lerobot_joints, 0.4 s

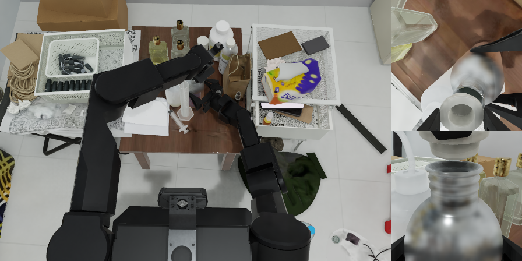R joints -34 7 22 -45 -7 38 -17, 596 -29 124, 65 76 -1, 76 -65 0, 76. L joints 88 0 -112 55 89 13 -66, 598 -26 222, 29 10 -95, -68 -68 -28, 36. Camera -17 -23 1233, 36 -1 -93, 0 -100 1
{"right_j1.pos": -34.4, "right_j2.pos": 6.7, "right_j3.pos": 21.6, "right_j4.pos": -45.4, "right_j5.pos": -6.9, "right_j6.pos": 38.5, "right_j7.pos": -16.6, "right_grip.pos": 76, "left_j1.pos": 88.1, "left_j2.pos": 0.5, "left_j3.pos": -112.4, "left_j4.pos": 54.6, "left_j5.pos": 89.4, "left_j6.pos": 13.3, "left_j7.pos": -66.0, "left_grip.pos": 36}

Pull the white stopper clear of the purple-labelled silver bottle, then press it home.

{"right_j1.pos": -34.4, "right_j2.pos": 6.7, "right_j3.pos": 21.6, "right_j4.pos": -45.4, "right_j5.pos": -6.9, "right_j6.pos": 38.5, "right_j7.pos": -16.6, "right_grip.pos": 58, "left_j1.pos": 87.0, "left_j2.pos": 0.9, "left_j3.pos": -112.8, "left_j4.pos": 53.7, "left_j5.pos": 89.1, "left_j6.pos": 13.1, "left_j7.pos": -65.3, "left_grip.pos": 15}
